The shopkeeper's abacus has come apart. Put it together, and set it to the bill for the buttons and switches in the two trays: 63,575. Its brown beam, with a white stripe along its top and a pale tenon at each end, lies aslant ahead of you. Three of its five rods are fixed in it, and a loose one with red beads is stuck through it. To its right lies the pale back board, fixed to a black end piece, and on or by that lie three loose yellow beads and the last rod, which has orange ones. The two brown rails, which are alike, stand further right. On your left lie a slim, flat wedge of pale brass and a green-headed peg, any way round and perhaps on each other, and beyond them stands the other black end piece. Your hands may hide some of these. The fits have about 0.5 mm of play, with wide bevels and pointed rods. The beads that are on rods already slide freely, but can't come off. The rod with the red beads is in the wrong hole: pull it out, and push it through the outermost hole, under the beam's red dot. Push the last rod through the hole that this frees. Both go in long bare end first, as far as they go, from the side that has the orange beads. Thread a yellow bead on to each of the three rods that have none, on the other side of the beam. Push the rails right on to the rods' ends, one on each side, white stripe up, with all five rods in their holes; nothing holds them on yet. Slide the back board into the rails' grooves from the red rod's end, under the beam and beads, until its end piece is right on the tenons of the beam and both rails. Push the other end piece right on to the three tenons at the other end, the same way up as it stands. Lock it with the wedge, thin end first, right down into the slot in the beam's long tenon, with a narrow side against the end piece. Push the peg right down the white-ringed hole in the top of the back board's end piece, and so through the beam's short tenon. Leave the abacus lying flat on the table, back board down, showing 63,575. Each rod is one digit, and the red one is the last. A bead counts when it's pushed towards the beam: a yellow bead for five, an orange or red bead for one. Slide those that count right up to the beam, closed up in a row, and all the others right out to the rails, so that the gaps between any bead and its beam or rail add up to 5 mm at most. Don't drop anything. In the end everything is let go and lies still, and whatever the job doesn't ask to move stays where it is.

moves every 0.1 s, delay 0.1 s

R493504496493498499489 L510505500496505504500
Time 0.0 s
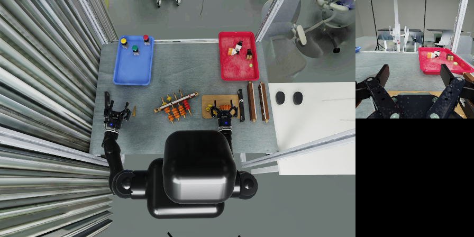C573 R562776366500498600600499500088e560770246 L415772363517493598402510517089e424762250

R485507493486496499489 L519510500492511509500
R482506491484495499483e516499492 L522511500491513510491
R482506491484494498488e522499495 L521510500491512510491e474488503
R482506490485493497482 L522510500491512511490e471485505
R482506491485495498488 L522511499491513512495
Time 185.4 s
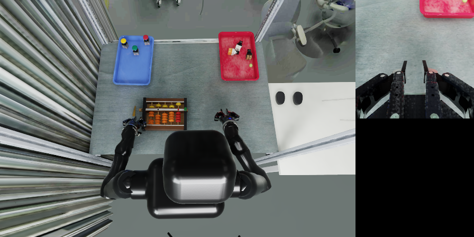C573 R564785351500567574600500500028e594760253 L438797343506577563600499491029e418759245

hold
L491508509
L482514518
L483511517
L486509515
L487510515
L487509513
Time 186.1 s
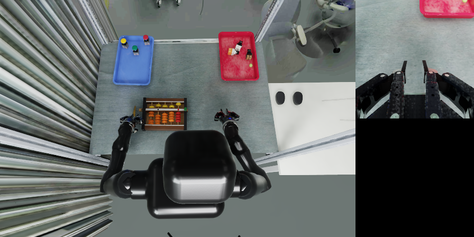C573 R564785351500567574600500500028e594760253 L430803350506577563600499491029e417758250

L490507511
L494504507
L497504504
L498507502
L499508502
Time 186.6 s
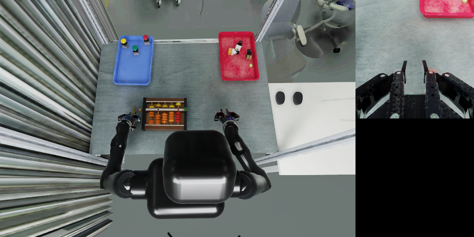C573 R564785351500567574600500500028e594760253 L427806353506577563600500492029e416758253

L501508502
L502507502
L502507501
L502507501
L502504500
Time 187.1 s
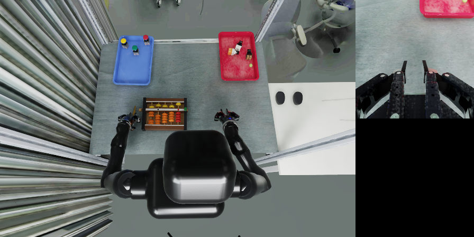C573 R564785351500567574600500500028e594760253 L426809354506577563600499492029e417758254

L502502500
L502501501501501500471
L502501501501501500471
L502502499500500500484
L502502499499500500484
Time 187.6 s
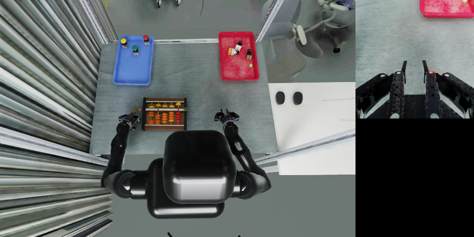C573 R564785351500567574600500500028e594760253 L426809354506577564600499491017e417758254

L502502499499500500484
L502502499
L501501499
L501501499
L501502499
L501502499
L501501499
L501501499
L501501499
L501485499
L501469499
L497458504
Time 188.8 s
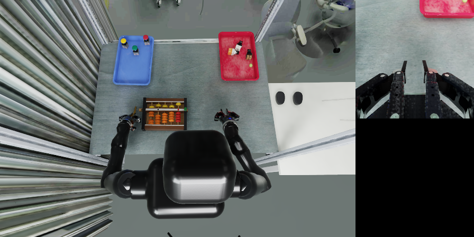C573 R564785351500567574600500500028e594760253 L428804353506578562600499491017e416758254

L497457504
L506459506506500500490
L515460508510500500490
L511478504507516514490
L504493502505532529490
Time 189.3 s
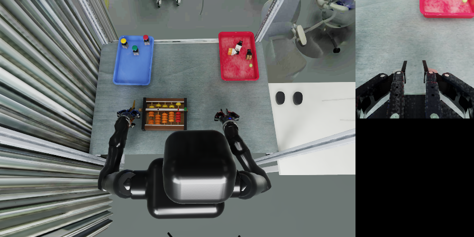C573 R564785351500567574600500500028e594760253 L431788354506574567599504486017e413756254

L496497502504535535490
L496497502504535535490
L496496503503520520490e479480509
L496497502501504505490
L499498502
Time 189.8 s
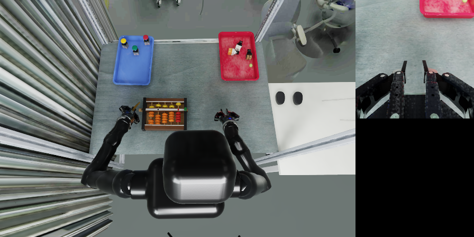C573 R564785351500567574600500500028e594760253 L431787355505573568568547444017e400746258

L499498502
L499497502
L499497502
L499498501
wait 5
L517486504506503497490
L534472507511505494490
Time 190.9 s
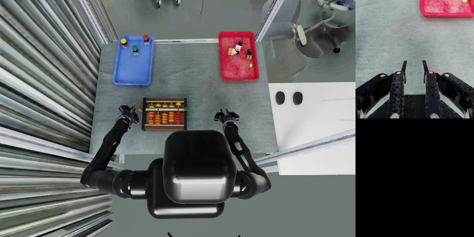C573 R564785351500567574600500500028e594760253 L433784356507570571568548445017e399744259

L525482504509517512490
L508496501507529531490
L499500500507532537490
L498500500506532538490
L499500500506532538490
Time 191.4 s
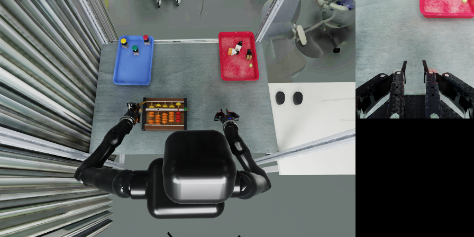C573 R564785351500567574600500500028e594760253 L440780357512565575515574434017e395739263

L499498502507532537490
L499499501506532537490
L499498501506532538490
L499497502507532538490
L499497502507532537490
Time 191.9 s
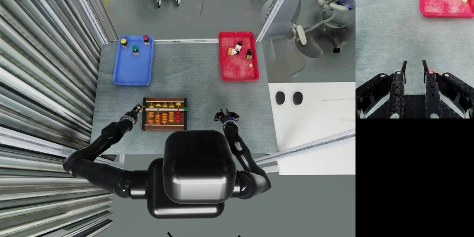C573 R564785351500567574600500500028e594760253 L440780356512565575423554466017e389725272

L498498502507531537490
L498497502507531537490
L500501502504518521490
L500504503502504505490
L500508502
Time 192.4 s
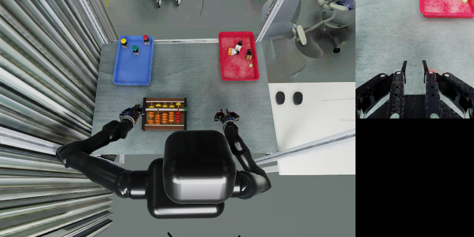C573 R564785351500567574600500500028e594760253 L439781357512564576401513505017e388716279

L501509500
L501508499
L501509499
L501507500
L501504500
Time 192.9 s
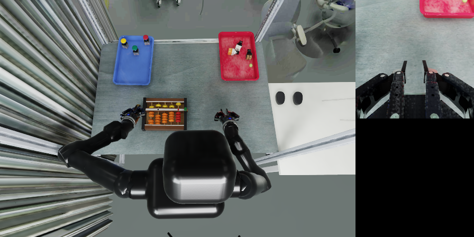C573 R564785351500567574600500500028e594760253 L439784357512564576401513505017e389718279

L501502500
hold
hold
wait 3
L500502501498500500490
L501504501497500500490
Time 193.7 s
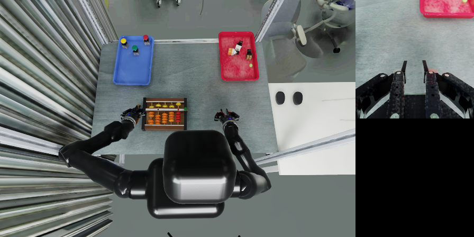C573 R564785351500567574600500500028e594760253 L439785357512565575401512506017e389719280

L502504502
L502506501
L501507500
L501508499
L501508498
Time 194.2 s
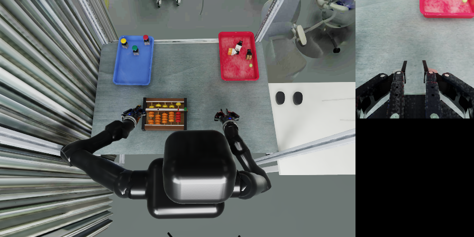C573 R564785351500567574600500500028e594760253 L440788357512566574401512505017e390720281

L501507499
L502507499
L502509497
L502508497
L502508497
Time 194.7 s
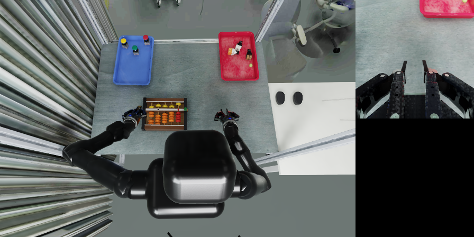C573 R564785351500567574600500500028e594760253 L440791357512565575401512505017e391722281

L502509498
L502509497
L502509497
L503510497
L503510497
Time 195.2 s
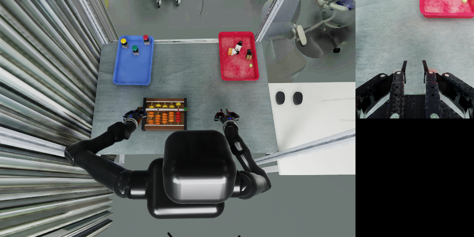C573 R564785351500567574600500500028e594760253 L440794357512565575401512505017e392724281

L503510497
L503510497
L500500500500500500490
L500500500
hold
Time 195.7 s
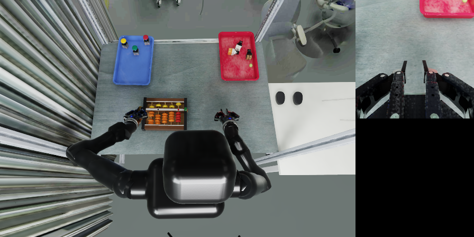C573 R564785351500567574600500500028e594760253 L440795358512564576401512505017e393725281

hold
L500501497498500500490
L501502494496500500490
L501505493497500500490
L501507494
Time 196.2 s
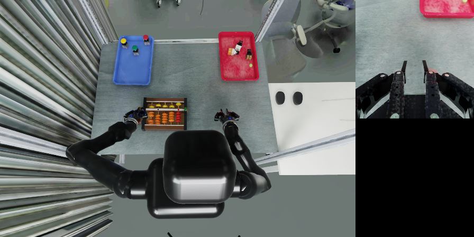C573 R564785351500567574600500500028e594760253 L440795358512565575401512505017e393724282

L502510494
L502512494
L502511493
L502509493497501500490
L502509493497501500490
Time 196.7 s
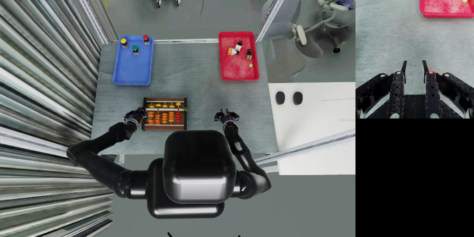C573 R564785351500567574600500500028e594760253 L440796358511564576401512505017e393725281

L502509493497501499490
L501509493496500499490
L501509492496500500490
L501509492496500500490
L501509492496500500490
L501509492496500500490
L501505496498500500514
L500501499500500500514
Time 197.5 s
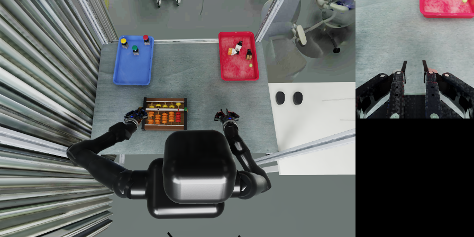C573 R564785351500567574600500500028e594760253 L441796358512564576401512506019e393724281

L500487500500500500511
L500472501
L513475506500501499500
L527486508498503498500
L524492506498503498500
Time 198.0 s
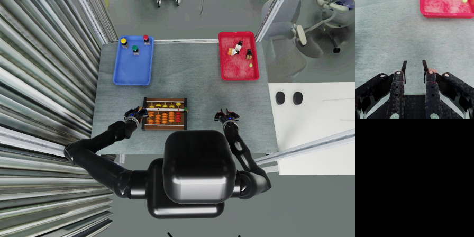C573 R564785351500567574600500500028e594760253 L444790358513565575401512507030e393722283

L525496506499503498491
L532501506498503499491
L535501507497504498495
L535500507497504498494
L535501508497504498494
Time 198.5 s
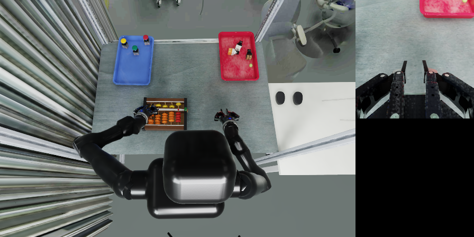C573 R564785351500567574600500500028e594760253 L459789362519568571402515512021e400725291

L535501507497504498500e520511514
L534500508498504499493e521510513
L535501507497504498494
L534500508497504498500
L534500508498504498500
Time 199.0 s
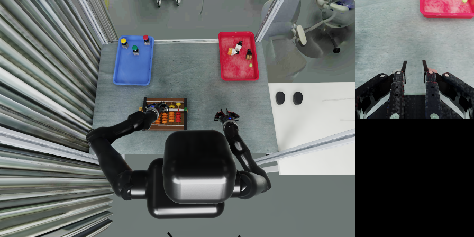C573 R564785351500567574600500500028e594760253 L478790366527571565404519518011e411730299

L536501507498504498500
L535501506497504498500
L531501506497503499490
L525501506498503499490
L521501504498503499500
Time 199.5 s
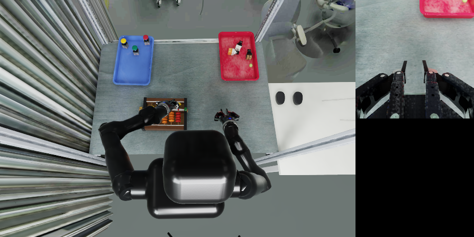C573 R564785351500567574600500500028e594760253 L494791369533573560406523524000e422731306

L516501503
L514500503499501499500
L507504501
L502506500
L500508499
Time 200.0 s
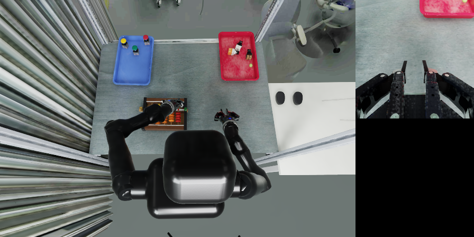C573 R564785351500567574600500500028e594760253 L499792370534574558406524525000e427732308

L500508499
L500508500
L500507500
L500504499
L500502499
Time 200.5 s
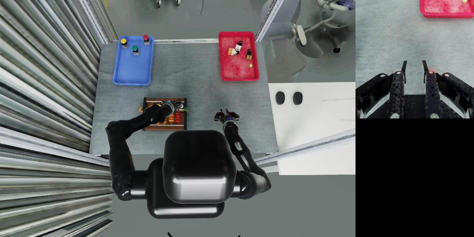C573 R564785351500567574600500500028e594760253 L499796370534574558406524525000e428733307

hold
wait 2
L501501500
hold
L501506500
L500512501
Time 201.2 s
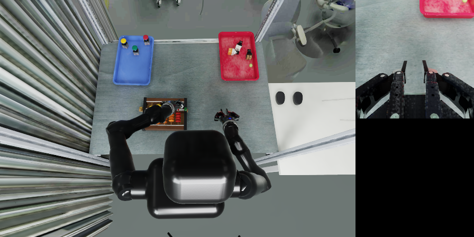C573 R564785351500567574600500500028e594760253 L499797371534574558406524525000e429734307

L500511500
L500506499
L500504496
L500504494
L499504490
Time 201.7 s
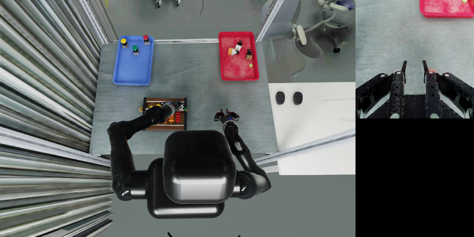C573 R564785351500567574600500500028e594760253 L499799371534573559406524525000e430735306

L499503486
L498502486
L498500488
L498501493
L499502497
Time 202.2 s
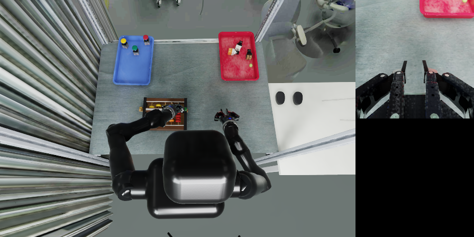C573 R564785351500567574600500500028e594760253 L499800365534573559406524525000e427736305

L499494499
L499486500
L488489505500501507500
L476496509501502514500
L472499510501502516500
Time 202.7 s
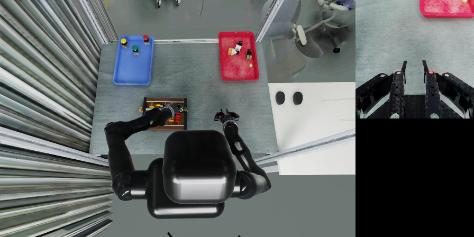C573 R564785351500567574600500500028e594760253 L495797366528577557405514527000e426733307

L472499511502502516500
L482504508502501510500
L493509504
L500508501
L501506499
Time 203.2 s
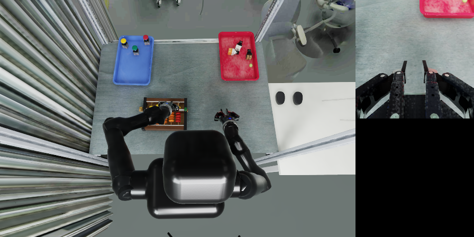C573 R564785351500567574600500500028e594760253 L487800368517580558404500528000e426729309

L500502498
L500501496
L500500493
L498501490e494506494
L498501494e495506494
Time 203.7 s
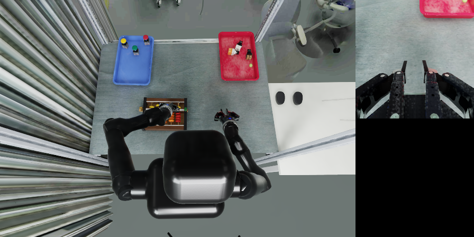C573 R564785351500567574600500500028e594760253 L488800366517579559404499529000e426729309

L498502497
L499494498
L499486499
L484489505499496499500
L470495511500492499500
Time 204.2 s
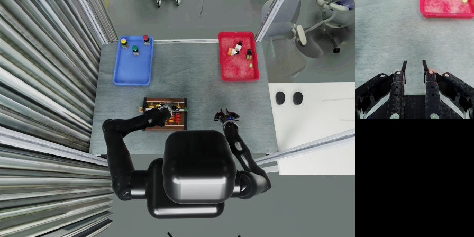C573 R564785351500567574600500500028e594760253 L487797366517580558404500528000e424729308

L466500511500491500500
L478501506500494500500
L490506503500497500500
L497511501
L500510500
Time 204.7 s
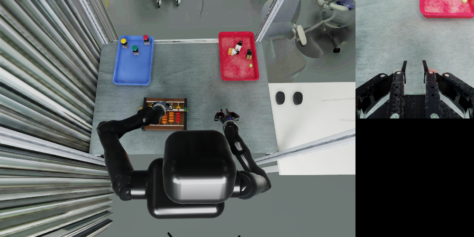C573 R564785351500567574600500500028e594760253 L476799369512579560402500519000e420729306

L501505499
L501502498
L500501497
L500500493
L499500490
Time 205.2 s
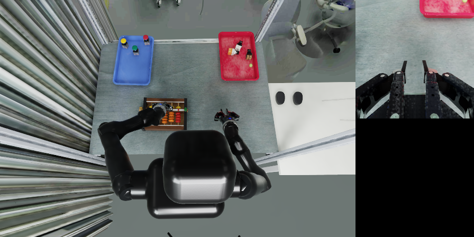C573 R564785351500567574600500500028e594760253 L477801367512579560402501519000e420731305

L499500493e497506494
L499501496e499505495
L499502497
L499494499
L499485500
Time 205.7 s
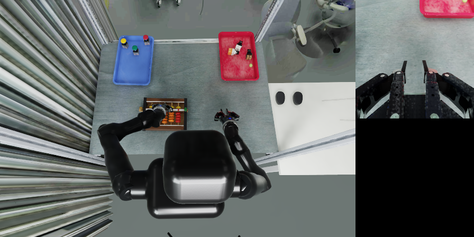C573 R564785351500567574600500500028e594760253 L477800366512579560402500519000e419732304

L499488501
L499494502
L499499501
L499499501
L499499501
L499499501
L499499501
hold
L513499494503505499500
L527499487506510498500
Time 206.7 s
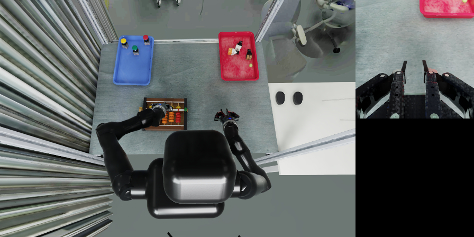C573 R564785351500567574600500500028e594760253 L478796366513579560402501520000e419730304

L522502486503508499500
L523503486503509498500
L531501485506512498500
L523503486504509498500
L524502487504509498500e505511495
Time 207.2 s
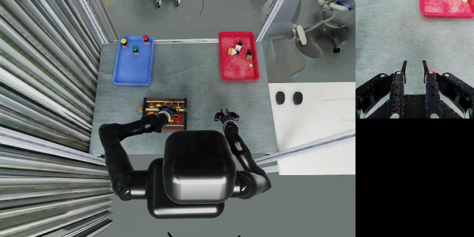C573 R564785351500567574600500500028e594760253 L490796360525572564407501536000e420733304

L529501484506511498500
L524502485503508498500
L510505493500503499500
L503507498
L501508498
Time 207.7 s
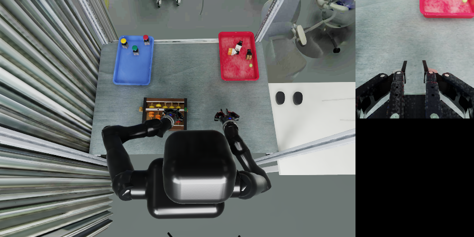C573 R564785351500567574600500500028e594760253 L498797356534568565411500546000e423736302

L502506498
L502506495
L502508491e500511491
L502506486e498512488
L502505480
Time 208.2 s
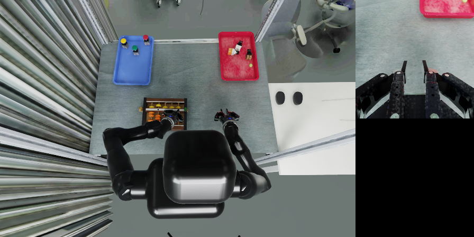C573 R564785351500567574600500500028e594760253 L498800355534567566411500546000e423738300

L501503486
L500502494
L500492500
L500483502
L486487499501497500500
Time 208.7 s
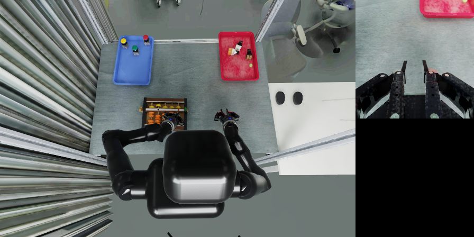C573 R564785351500567574600500500028e594760253 L498797351534568564411501546000e420740297

L472496494501492500500
L465502489500490500500e478509475
L481508493500495500500e489512479
L494516495
L500511499
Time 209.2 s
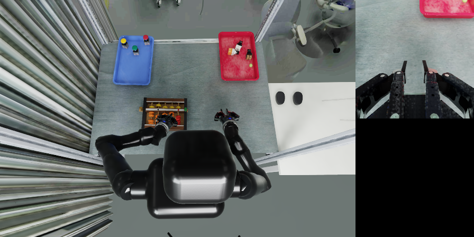C573 R564785351500567574600500500028e594760253 L487799348527568568407500537000e415741291

L502505500
L502502495
L501502489e498509487
L501502484e497511484
L500503483
